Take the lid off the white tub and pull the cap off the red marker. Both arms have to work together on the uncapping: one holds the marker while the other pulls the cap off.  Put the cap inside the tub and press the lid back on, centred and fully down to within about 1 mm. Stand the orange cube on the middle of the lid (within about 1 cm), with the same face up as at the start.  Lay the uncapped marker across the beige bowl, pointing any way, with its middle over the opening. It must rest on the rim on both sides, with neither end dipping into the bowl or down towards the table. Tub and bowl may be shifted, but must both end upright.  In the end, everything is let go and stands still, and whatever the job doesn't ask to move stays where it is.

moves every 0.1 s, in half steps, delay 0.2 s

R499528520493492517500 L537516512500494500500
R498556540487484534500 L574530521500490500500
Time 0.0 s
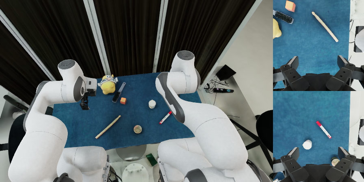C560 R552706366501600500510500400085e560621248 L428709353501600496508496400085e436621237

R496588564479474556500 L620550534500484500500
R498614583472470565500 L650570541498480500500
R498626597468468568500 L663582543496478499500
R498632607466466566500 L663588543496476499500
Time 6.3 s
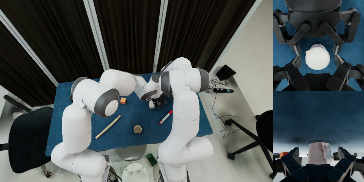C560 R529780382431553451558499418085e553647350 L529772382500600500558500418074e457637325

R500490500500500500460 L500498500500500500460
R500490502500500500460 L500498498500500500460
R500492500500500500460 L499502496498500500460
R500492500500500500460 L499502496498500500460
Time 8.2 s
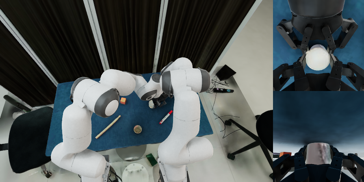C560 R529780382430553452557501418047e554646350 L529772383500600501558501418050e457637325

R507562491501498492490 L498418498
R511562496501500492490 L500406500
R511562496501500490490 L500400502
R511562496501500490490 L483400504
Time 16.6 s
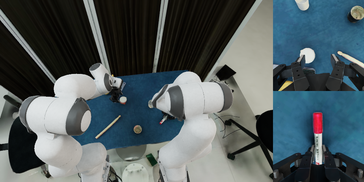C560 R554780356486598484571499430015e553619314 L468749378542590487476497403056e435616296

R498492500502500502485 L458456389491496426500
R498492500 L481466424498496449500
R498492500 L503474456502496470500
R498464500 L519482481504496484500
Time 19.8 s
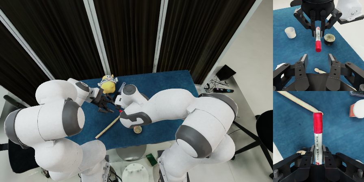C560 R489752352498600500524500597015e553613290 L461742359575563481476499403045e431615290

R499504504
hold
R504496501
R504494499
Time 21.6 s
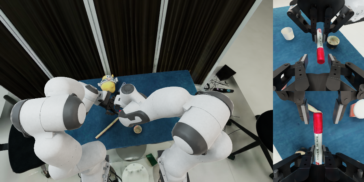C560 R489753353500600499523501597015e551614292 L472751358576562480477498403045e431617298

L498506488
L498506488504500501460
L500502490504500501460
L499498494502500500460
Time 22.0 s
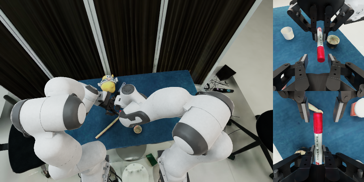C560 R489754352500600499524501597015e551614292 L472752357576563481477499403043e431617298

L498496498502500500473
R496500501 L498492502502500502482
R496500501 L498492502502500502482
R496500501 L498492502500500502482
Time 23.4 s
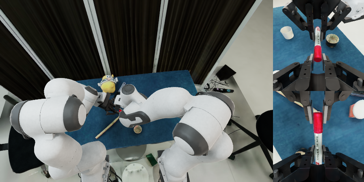C560 R488753353499600501523499597015e552614291 L470751357576563482477500403018e431616296

R575522475495502493490 L422486523501500506490
R569518474497500495490 L431486526502500510490
R552510465497500491490 L454488521505502523490
R538504461498500490490 L469492516505504535490
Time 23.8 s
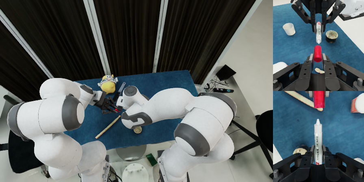C560 R493755351501600500524500597015e553613291 L463750359574565484478501402018e430616295

R531502454496500485490 L476498515507504546490
R526500447497502481490 L482500513509504550490
R522500445497502481490 L485502508508504552490
R522500445497504479490 L484504502508504552490
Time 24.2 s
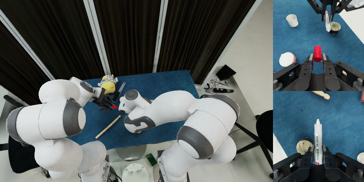C560 R498758344506600498523501597015e554613289 L458748364564576487478501402018e433615290

R522500445497504481490 L482506495507504537490
R522502447497502481490 L483508489503504523490
R518498462498502486490 L482512487500504512490
R513496480499502492490 L480516487497502508490
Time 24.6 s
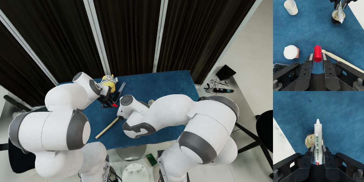C560 R500759336515599496523501597015e554613287 L458747366546588491478501403018e437614283

R511494494 L483516489497502506490
R512494500 L485516490497502506490
R512494500 L487512494
R512492500 L490510497
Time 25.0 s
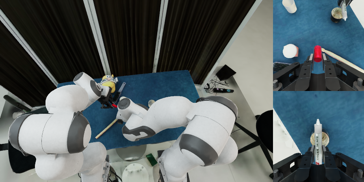C560 R500759332519598495522501597015e554613286 L457747366544589491477501403018e438614282

R510494501 L496506499
R508494503 L500504502
R506496503 L502504502
R504498503 L502502502
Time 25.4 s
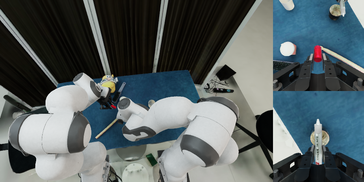C560 R501758332520598495523500597015e555613285 L455748365542590490477500403018e438614282

L502502502
L502502502
hold
hold
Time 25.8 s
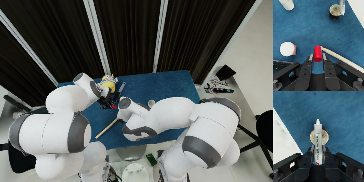C560 R502758332520598495524500597015e556613285 L456748365542590490477500403018e438614282

hold
hold
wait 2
L501498504
L501498504
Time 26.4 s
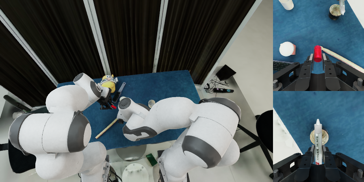C560 R502758332520598495524500597015e556613285 L456749365542590490477500403018e438614282

L501498504
L501498504
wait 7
R500522502
R502540502
R502552502
R502558502
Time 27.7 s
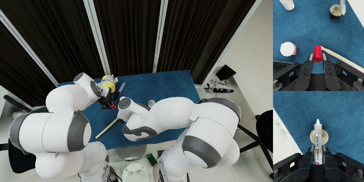C560 R502758332520598495523500597015e555613285 L456749365542590490477500403018e438614283

R500556502
R498550502
R496542501
R494536501
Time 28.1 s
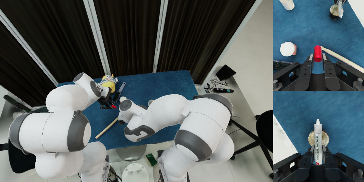C560 R503764332520598495522500597015e551613289 L456749365542590490477500403018e438614283

R493530503
R493526503
R493520505
R491516505
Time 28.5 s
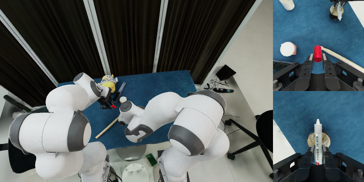C560 R503768332520598495522501598015e547614292 L456749365542590490477500403018e438614283

R491512505
R491512505
R491512505
R491512505
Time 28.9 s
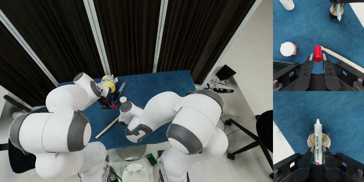C560 R503769332520598495522501598015e546614293 L456749365542590490477500403018e438614283

R493510503
R493508503
R496506501500502498514
R498502502500500498511
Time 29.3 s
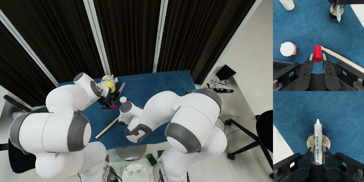C560 R503770332520598495523500597015e545615294 L456749365542590490477500403018e438614283

R498500500500500500511
hold
R500496498
R500496498
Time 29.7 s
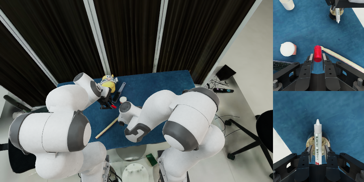C560 R502771333520598495524500597026e544615295 L456749365542590490477500403018e438614283

R500496498
R500496498
R500496498
R500496498
R500496498
R500478498
R500460498
R501426504500500500509
R503398509500500500509
R522384528499510504513
R544382543501518506505
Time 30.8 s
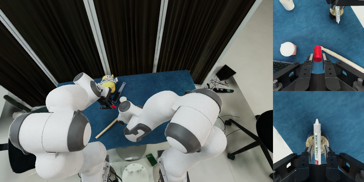C560 R502766334522597495524499597035e548614291 L456749365542590490477500403018e438614283

R585402567503534509500
R614424586504546511500
R638442592504552513500 L529500510503500509490
R653454588504554511500 L557502523504500517490
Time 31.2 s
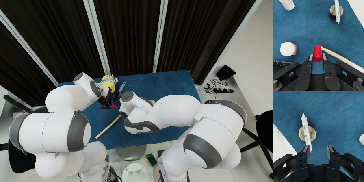C560 R508752342520598496535497594039e559613283 L456749365542590490477500403018e438614283

R664462569507554509500 L595504539508500529490
R666464553507556509500 L624506549510500538490
R670466528509556509500 L644510554512500540490
R672468510508556511500 L649514555512500538490
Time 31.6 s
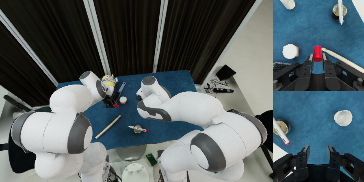C560 R530746358513599494562497579039e566614276 L462748368533594491476499403018e440614283

R672470487508556511500 L650518553510498530490
R670474473508556511500 L650522551507498521490
R667476465510554512500 L651526547504498511490
R663478464510554512500 L655530544501498506490
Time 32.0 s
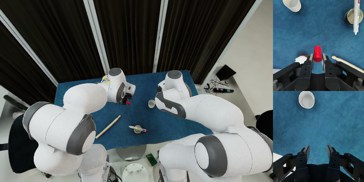C560 R561741363507600495585497552039e569616267 L485747374507600498475500403018e442616290

R637482466509546509500 L660532536499498504490
R614484471507536509500 L662532528499498504490
R564490479503520507500 L646534524
R528492488501508504500 L630536522496498501490
